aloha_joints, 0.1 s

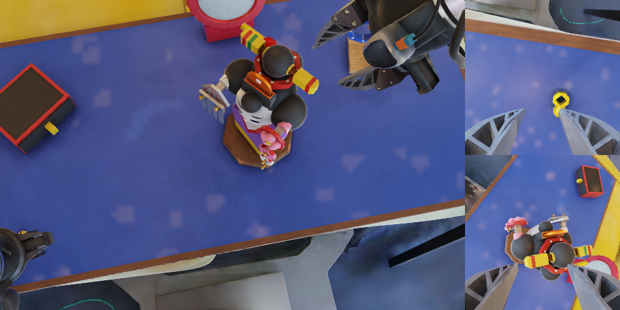R joints 55 -17 -46 -119 35 0 63, 362 -141 520, 16 50 -85, 78 47 42, 46. L joints 0 19 36 -134 67 -31 -40, 255 330 260, 29 -5 -95, -18 98 -10, 33. Camera 78 31 1036, 34 -5 -94, -15 -99 0
[0.005, 0.331, 0.624, -2.339, 1.172, -0.546, -0.693, 0.41, 0.962, -0.296, -0.798, -2.085, 0.608, -0.003, 1.108, 0.57]

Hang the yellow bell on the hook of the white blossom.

[0.021, 0.351, 0.629, -2.349, 1.248, -0.548, -0.676, 0.41, 0.962, -0.296, -0.798, -2.085, 0.608, -0.003, 1.108, 0.57]
